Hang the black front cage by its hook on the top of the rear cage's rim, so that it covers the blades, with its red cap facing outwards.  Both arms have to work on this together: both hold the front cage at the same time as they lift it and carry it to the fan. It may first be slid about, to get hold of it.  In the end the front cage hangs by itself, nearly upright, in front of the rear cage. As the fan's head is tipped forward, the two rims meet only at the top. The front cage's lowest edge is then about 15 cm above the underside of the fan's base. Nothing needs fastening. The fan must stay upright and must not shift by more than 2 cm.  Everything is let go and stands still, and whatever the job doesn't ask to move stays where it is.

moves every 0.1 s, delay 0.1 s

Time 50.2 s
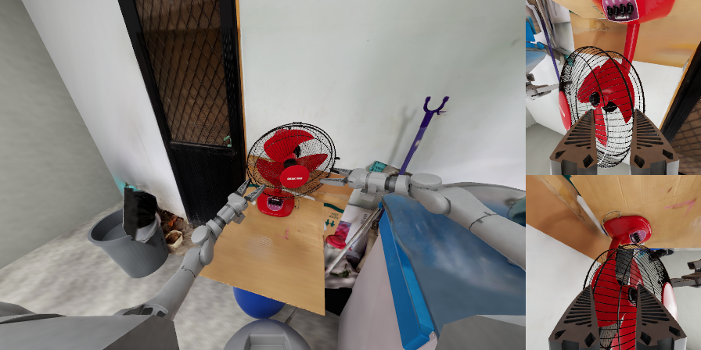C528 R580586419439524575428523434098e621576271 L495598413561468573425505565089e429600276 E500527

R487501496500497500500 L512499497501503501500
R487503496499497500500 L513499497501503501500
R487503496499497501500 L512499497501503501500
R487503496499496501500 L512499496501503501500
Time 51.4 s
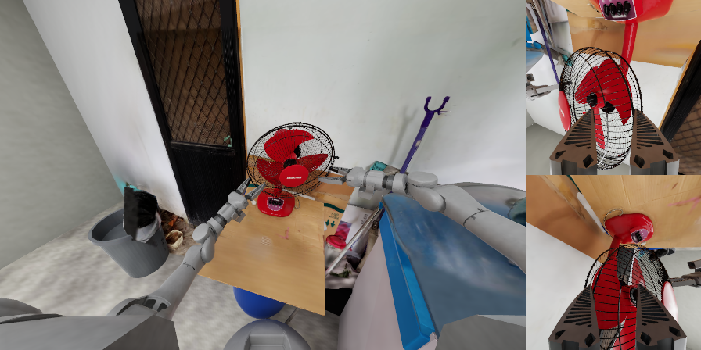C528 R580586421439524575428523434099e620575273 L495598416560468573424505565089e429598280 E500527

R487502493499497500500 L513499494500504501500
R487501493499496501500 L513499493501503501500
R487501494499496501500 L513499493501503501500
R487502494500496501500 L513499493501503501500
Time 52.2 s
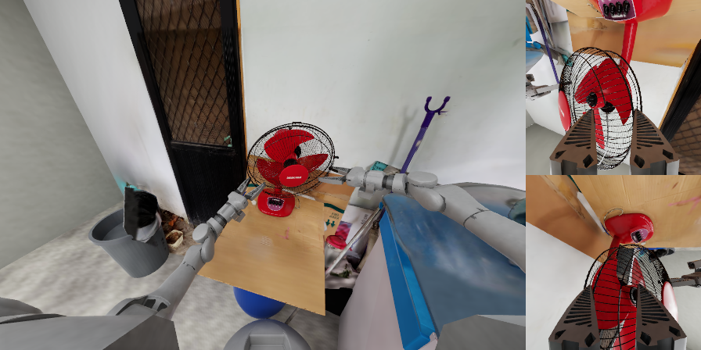C528 R580586421439524575428523434099e620575273 L495597416561468573424505565089e429598280 E500527

R487502493499497501500 L513501494501503501500
R487502493500496501500 L512501494501503501500 B502500495
R487502494500496501500 L512500494501503501500 B502500495
R487502494500497501500 L512499494500504501500 B502500495
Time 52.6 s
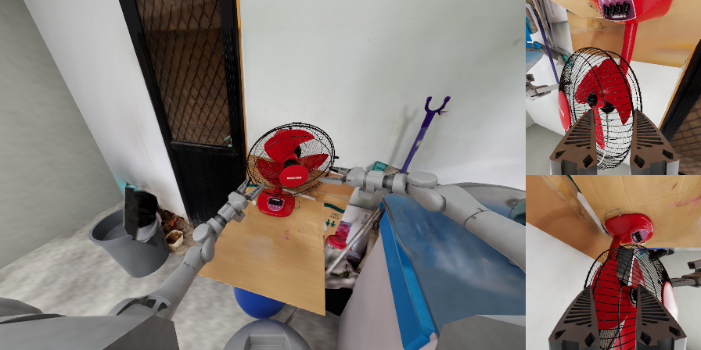C528 R580586421439524575428523434099e621575273 L495598416561468573424505565089e429598280 E500527

R487502493499497500500 L512499494500504501500 B502500495
R487502493499497500500 L512499493501503501500 B502500494
R487501493500496500500 L513498493501503501500 B502500494
R487501494500496501500 L513499493501503501500 B502500494
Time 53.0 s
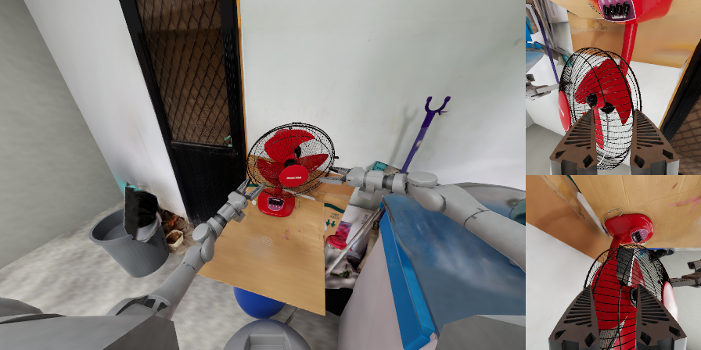C528 R580586421439524575428523434099e621575273 L495598416561468573425506565089e428598280 E500527

R488502494499497501500 L513500493501503501500 B502500494
R487503494499497500500 L513500493501503501500 B502500494
R487502493499497500500 L513500493501503501500 B502500494
R488502493500497500500 L513500493501503501500 B502500494
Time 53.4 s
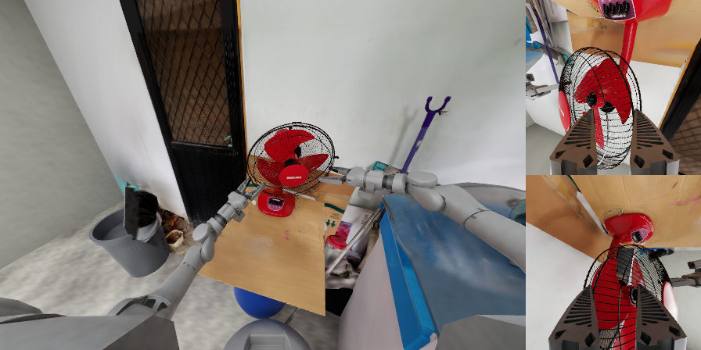C528 R579586421439524575428523434099e621575273 L495597416560467573424505565089e429598280 E500527

R488503493500496501500 L513500494500503501500 B502500494
R487502493500496501500 L513500494500503501500 B502500494
R487502494499497500500 L512501494501503502500 B502500493
R487503493499497500500 L512501494501503502500 B502500493
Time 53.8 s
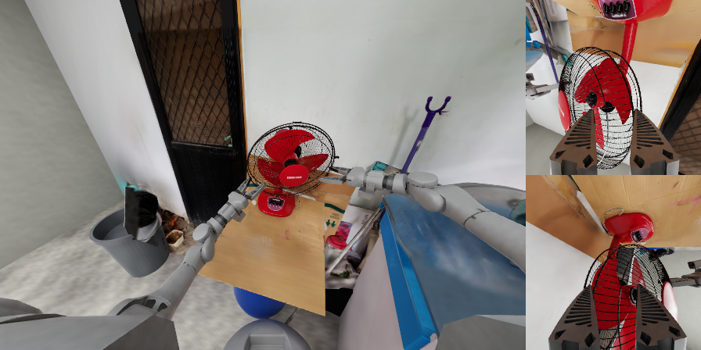C528 R580586421439523575428523434099e620575273 L495597416560467573425506565089e429598280 E500527

R487503493499496500500 L512500494501503502500 B502500493
R487503493499496501500 L513500493500503501500 B502500493
R487503493499497501500 L512500494500503501500 B502500493
R487503493500497500500 L512502494501503502500 B502500493
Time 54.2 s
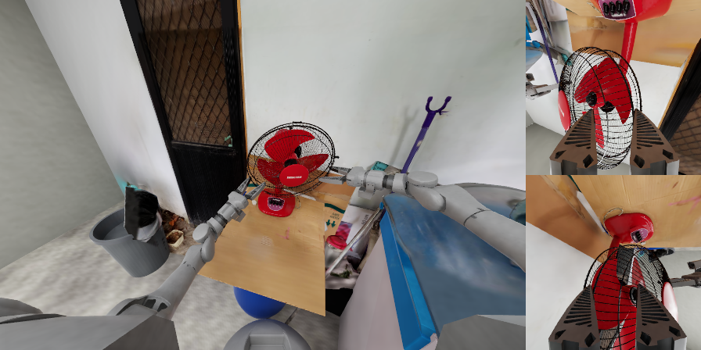C528 R580586421439524575428523434099e621575274 L495597416560467573424506565090e429598280 E500527

R487503493499496500500 L512502494501503502500 B502500493
R487502493499496501500 L512500494501503501500 B502500493
R487502494500497501500 L513500494500503501500 B502500493
R488503494500497500500 L513500494500503501500 B502500493
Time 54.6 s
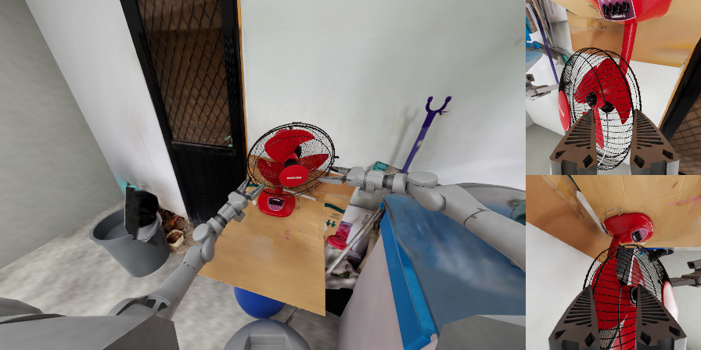C528 R580586421439524575428523434099e621575274 L495598416560467573424506565090e429598280 E500527

R487503493499496500500 L512500493501503502500 B502500493
R487502493499496500500 L512501493501503502500 B502500493
R487503493499496500500 L512501493501503502500 B502500492
R487504493499497500500 L512501493501504501500 B502500492
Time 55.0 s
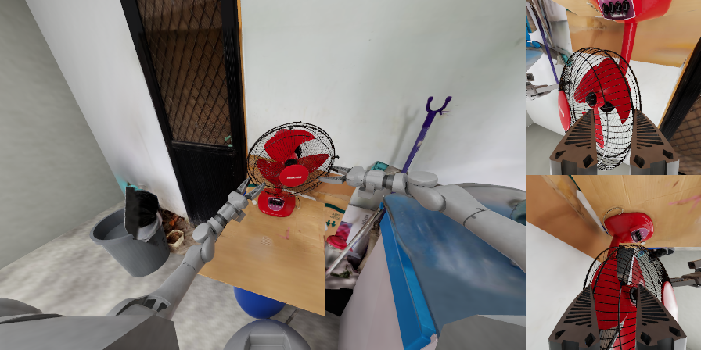C528 R580585422439524575428523434099e621575274 L495597416560467573424506565090e429598280 E500527

R487504493499497500500 L513501493501504501500 B502500492
R488504493499497500500 L513499494501503501500 B502500492
R488503493499497501500 L513498493501503501500 B502500492
R488503493499497501500 L513498493501503501500 B502500492
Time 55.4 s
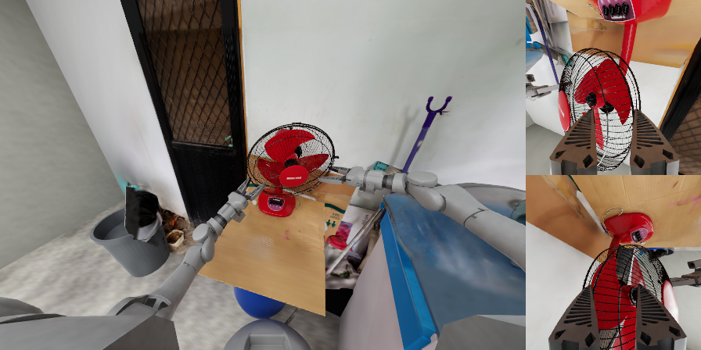C528 R579586421439524575428523434099e621575273 L495598416561468573425506566090e429598280 E500527

R488503493500497501500 L513499493501503501500 B502500492
R487503493500496501500 L512500493500503501500 B502500492
R487502494500496501500 L512500493500503502500 B502500492
R487502494499496500500 L512501494501503502500 B502500492
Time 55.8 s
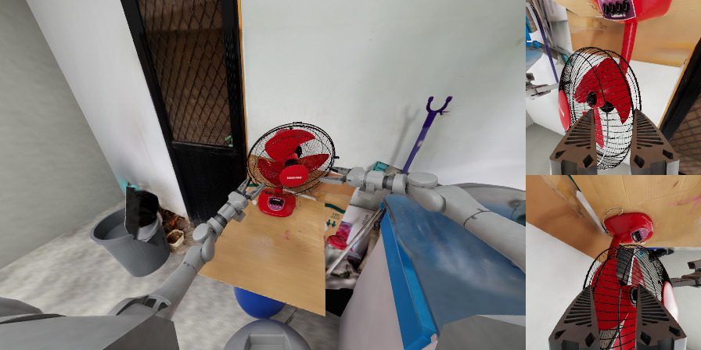C528 R580586421439523575428523434099e621575273 L495597416561467573425506566090e429598280 E500527

R487503493499497500500 L512502494501503502500 B502500492
R488503493499497500500 L513501494501503501500 B502500492
R488503493499497500500 L513500493501503501500 B502500492
R488502494499497500500 L513499494501503501500 B502500495
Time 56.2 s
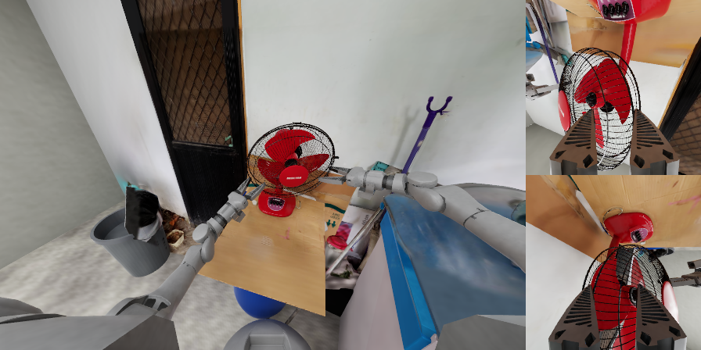C528 R580586421439524575428523434099e621575273 L495598416561468573425506565090e429598280 E500527

R488502494499497500500 L513499494501503501500 B502500495
R488502494500497501500 L513499494501503501500 B502500495
R487502494500496501500 L512499494501503502500 B502500495
R487502493500496501500 L512499494501503502500
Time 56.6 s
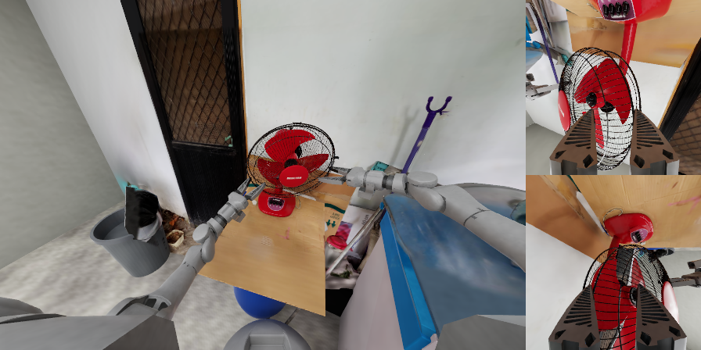C528 R580586421439524575428523434099e621575273 L495598416561467573425506565090e429598280 E500527

R488502493500497500500 L512500494500503502500 B502500495
R488502493499497500500 L513500493500503501500 B502500495
R487502493499496500500 L512501493500503501500 B502500494
R487502493499496500500 L512502494501503501500 B502500494
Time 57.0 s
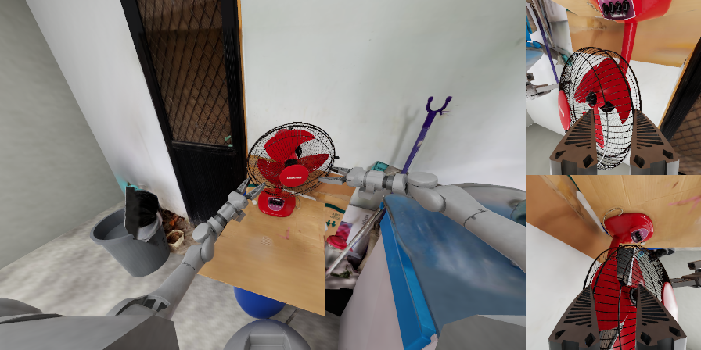C528 R580586421439524575428523434099e621575273 L495597416561468573425505565090e428598280 E500527

R487502494500497500500 L512501494501503501500 B502500494
R487503494500497500500 L512500494501503501500 B502500494
R488503493499497500500 L512499494501503501500 B502500494
R488503493499497500500 L512499494501503501500
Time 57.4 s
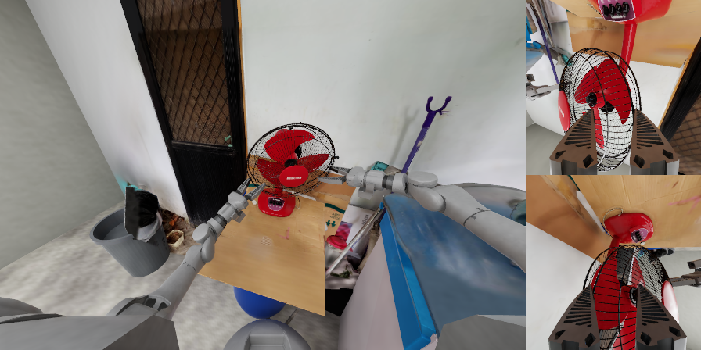C528 R580586421439524575428523434099e621575273 L495598416561468573425505565090e429598280 E500527

R488503494499497501500 L512499494500503501500
R488502494500497501500 L512498494501503501500
R487502493500496501500 L512499493501503501500
R487502493500496501500 L512500493501503501500 B502500494
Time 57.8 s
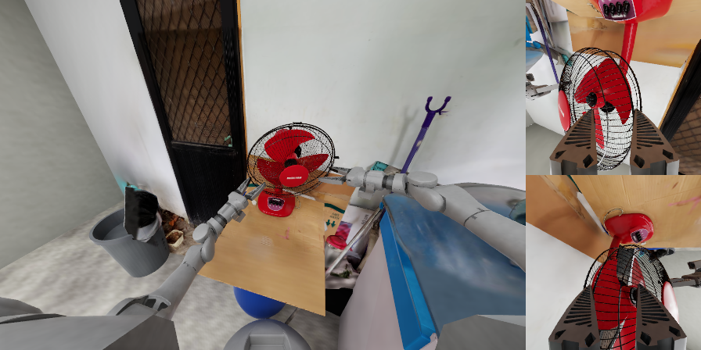C528 R580586421439524575428523434099e621575273 L495598416561467573425505565090e429598280 E500527

R488502494499497500500 L512500494500503501500 B502500494
R487502494499497500500 L512500494500503501500 B502500493
R487502493499496500500 L512500493501503501500 B502500493
R487501493500496500500 L512500493501503502500 B502500493
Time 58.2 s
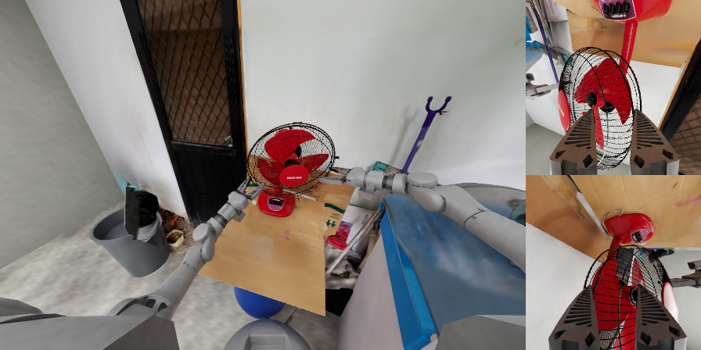C528 R580586421439524575428523434099e621575273 L495597416561467573425506565090e429598280 E500527

R487502493500497501500 L512501494500503502500 B502500492
R487503494499497501500 L512501494500503501500 B502500492
R487502494499496500500 L512502493501503501500 B502500491
R487501494500496500500 L512501493501503501500 B502500491
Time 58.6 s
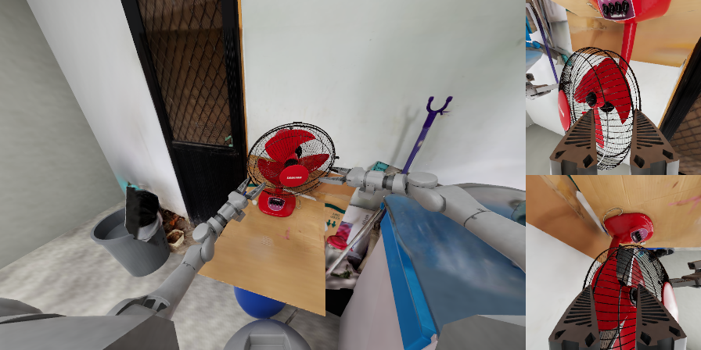C528 R580586421439524575428523434099e621575273 L495597416561468573425505565090e428598280 E500527

R488502493500497500500 L513500494501503501500 B502500491
R488503493499497501500 L513499494501503501500 B502500492
R488503493499497501500 L513498494501503501500 B502500494
R488503494499497501500 L512498494501503501500 B502500495
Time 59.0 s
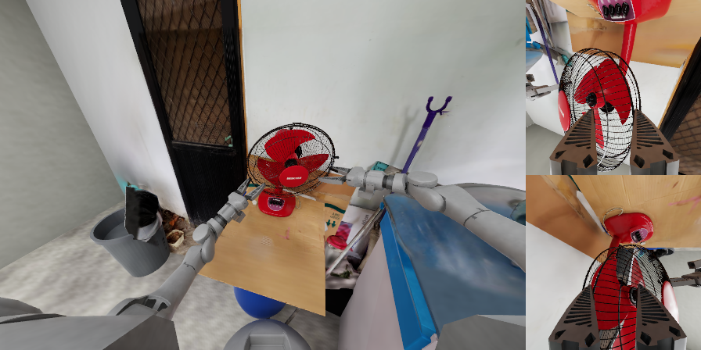C528 R579586421439524575428524434099e621575273 L495598416560468573424506565090e429598280 E500527

R488502494499497501500 L512498494501503501500 B502500494
R491503496499497501500 L515498496500503501500 B502500494
R493503499498497501500 L518498498499503501500 B502500494
R494503500497497500500 L519499499499503501500 B502500492
R494502499498497500500 L518500498499503501500 B502500492
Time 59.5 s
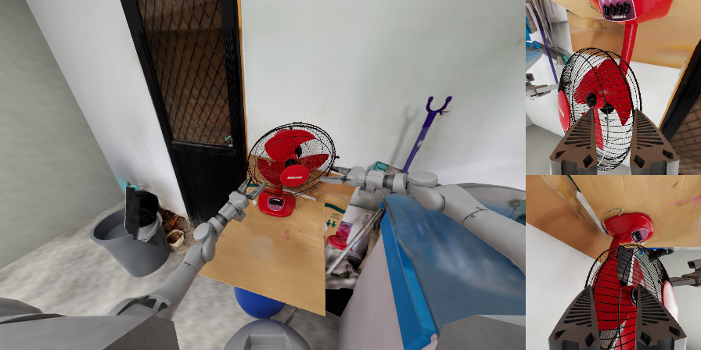C528 R581586422438524575428522434099e620575275 L496598417560468573424507565090e429598280 E500527

R492506497499497500500 L517502497500504501500 B502500493
R490509496499497500500 L515503495501503501500
R489509495499497500500 L513503494501503501500
R488508494499497500500 L513504493501503501500
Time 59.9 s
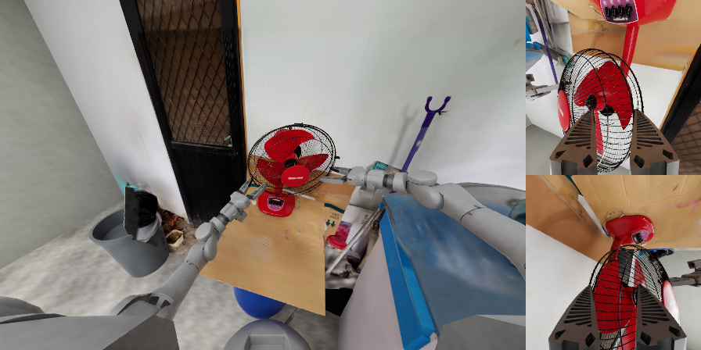C528 R582587423439525575428522434099e620575276 L497599418561469573425507565090e430598281 E500527

R488508494500497500500e502498499 L513504493501503501500
R489508494500497501500e502498499 L513503494501503501500
R489504494500496501500 L514501494501504501500
R489504494499496500500 L514502493501504501500
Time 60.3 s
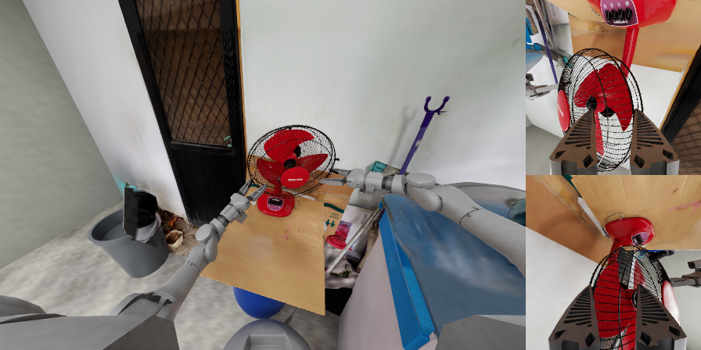C528 R582589423439525575428522434099e620574276 L497601418560469574424507565090e431598282 E500527

R489505494499497500500 L513502493501503501500
R489507494 L513503493501503501500
R489508494499497500500 L513503493500504501500
R489507493499497500500 L514503492500504501500
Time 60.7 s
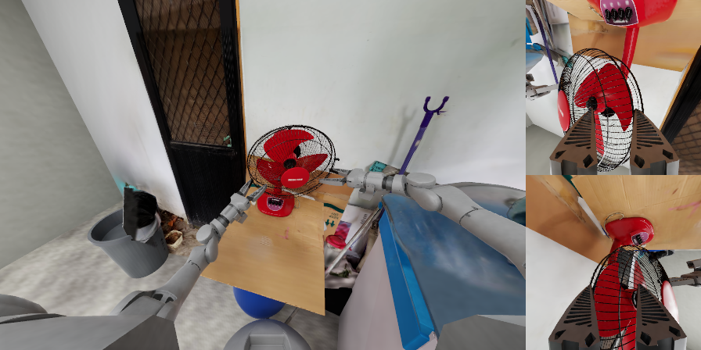C528 R582589423438525575429522433099e620574276 L497601418560468573424507565089e431597283 E500527

R489507492499497500500 L513504491500504502500
R489507491499497500500 L513503490500503502500
R489506491499497500500 L514504490500503501500
R489504491499497500500e505496495 L514505490500503501500 B502500493
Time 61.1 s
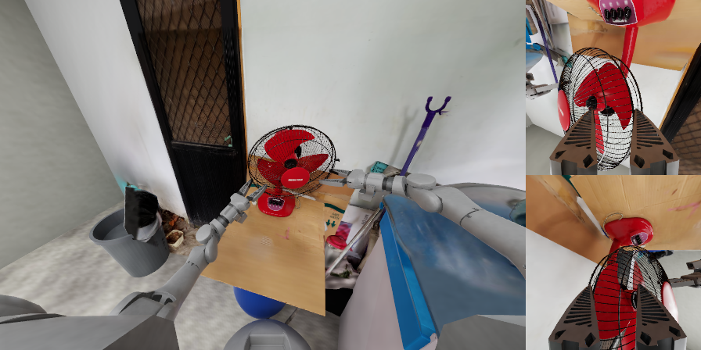C528 R582590423438525574429522433099e620574276 L497601417560468573424506565089e431597282 E500527

R488503491499497501500e505495495 L513505490499504502500 B502500491
R488502491500497500500 L513506490499504502500 B502500490
R487502492500497500500 L513506491499503501500 B502500489
R487502492500497501500 L513506491500503501500 B502500487
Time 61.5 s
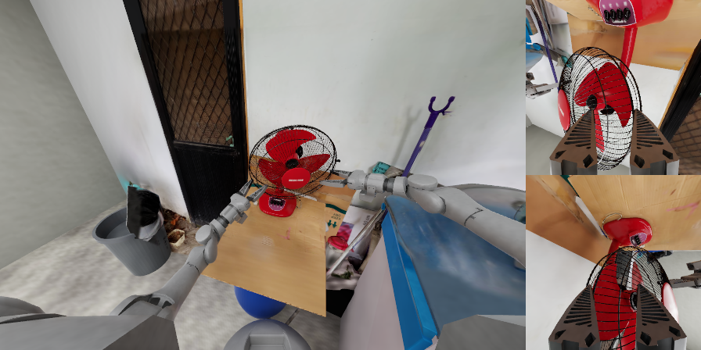C528 R582591422439526575429522434099e622573274 L497600416561468573425506565089e430598281 E500527

R487501492500496501500 L512506492500503501500 B502500485
R487500493500496500500 L512506493499503502500 B502500482
R488500494499497500500 L512504494500503502500 B502500481
R487500494499497500500 L512504493500503501500 B502500479
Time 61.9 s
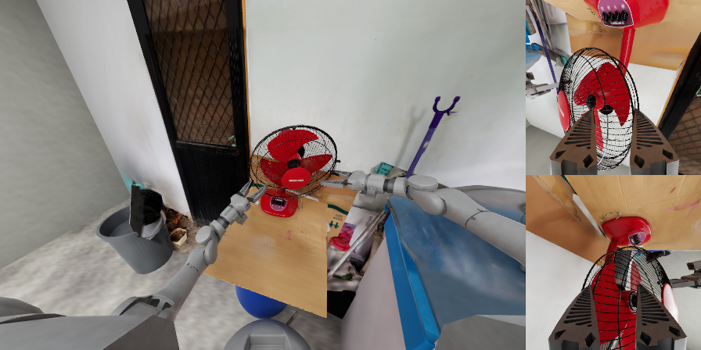C528 R581591420438526574429522433099e621572273 L496601414560468573424507565089e430598279 E500527

R487500494500497501500 L512504494500503501500 B502500476
R488500494500497501500 L512504494500503501500 B502500475
R487500494500497501500 L512504494500503501500 B502500475
R487501494500496501500 L512504494500503501500 B502500475
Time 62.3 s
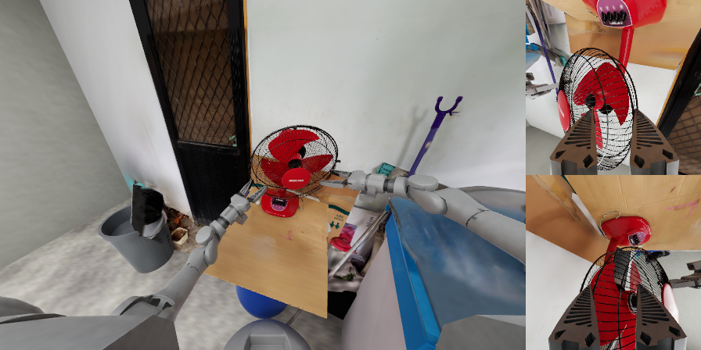C528 R581590420439526575429522434099e622572272 L497601414560468573425506565089e430598279 E500527

R487501494500496501500 L512503494499503502500 B502500475
R487501494500497501500 L512503494499503502500e497499500 B502500475
R487502494500497500500 L511503493500503502500 B502500476
R487502493499496500500 L511503493501503501500 B502500475
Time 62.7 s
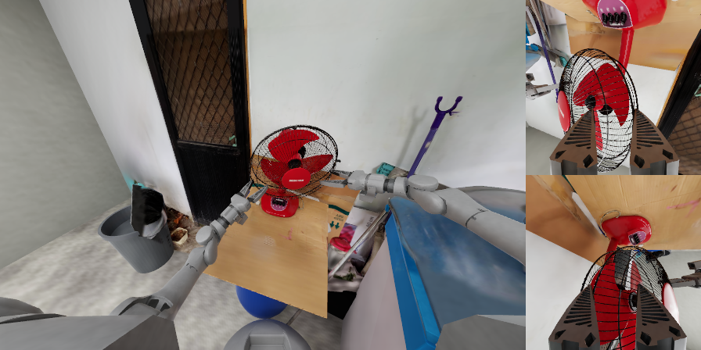C528 R581590420439525575428522434099e621572273 L497601414561469573424507565089e429598279 E500527

R487502494499496500500 L511503494500503501500 B502500475
R488502494499497500500 L512501494500503501500 B502500474
R489503494499497500500 L512501494500503501500 B502500472
R488504494499497501500 L512501494500503501500 B502500468
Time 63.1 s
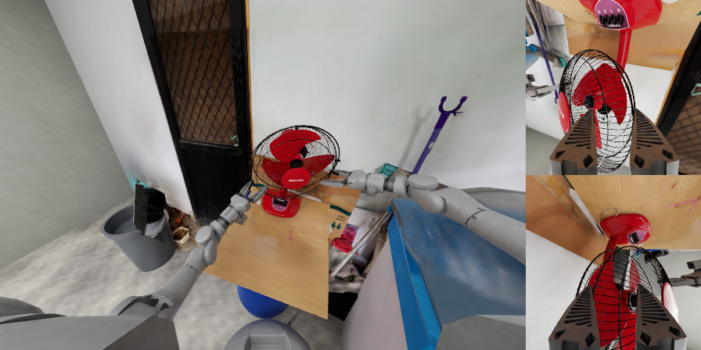C528 R581590420438526574429522433099e622572273 L497601414560469574424506565089e429597279 E500527

R488503494500497501500 L512501494500503501500 B502500465
R488503494500497501500 L512501493501503501500 B502500464
R488503494499497500500 L512501493501503501500 B502500464
R489503494499497500500 L512501494500503501500 B502500465
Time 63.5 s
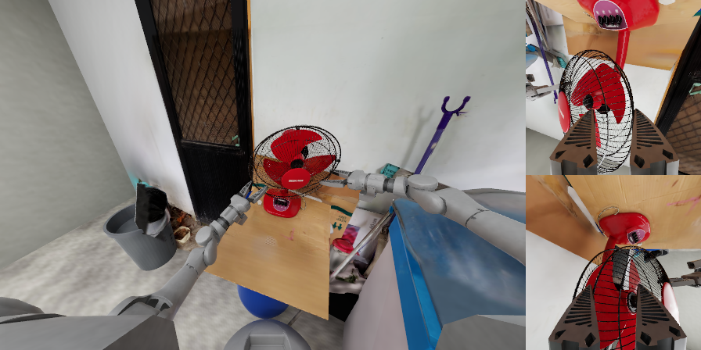C528 R581590420438525574429522433099e621572272 L497602414561469573424506565089e429597279 E500527

R489503494499497500500 L512501494500503501500 B502500467
R489503494499497501500 L512500494500503501500 B502500470
R489503494499497501500 L512501493501503501500 B502500472
R489503494499497500500 L512501493501503501500 B502500473
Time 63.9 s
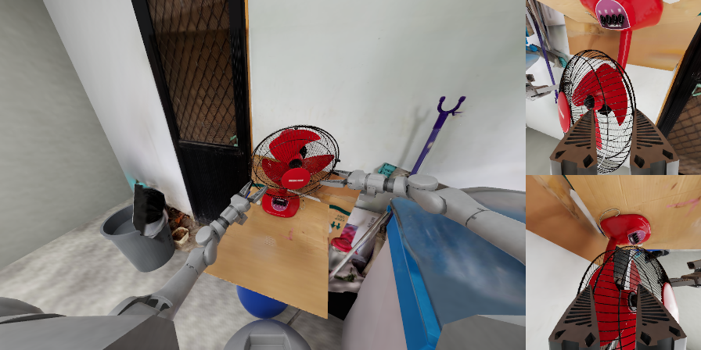C528 R581590420438525574429522433099e622572272 L497601414561469573424506565089e429597279 E500527

R489503494499497500500 L512501494500503501500 B502500474
R489503494500497500500 L512500494500503501500 B502500476
R489502494500497501500 L512500494500503501500 B502500480
R489503494500497501500 L512501493501503501500 B502500489
